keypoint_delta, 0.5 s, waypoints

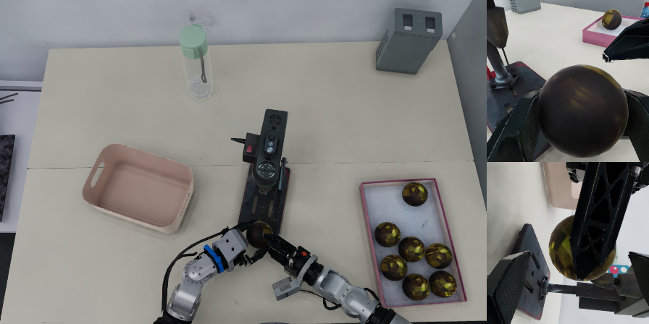R 63 989 220, -79 13 59, -11 -99 8, 80. L 47 987 240, 82 20 54, 56 -1 -83, 56. Camera 1079, 1 92 39, 100 -1 0

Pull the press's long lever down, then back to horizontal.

R523391489534511529508506517 L466506538486513525483513506
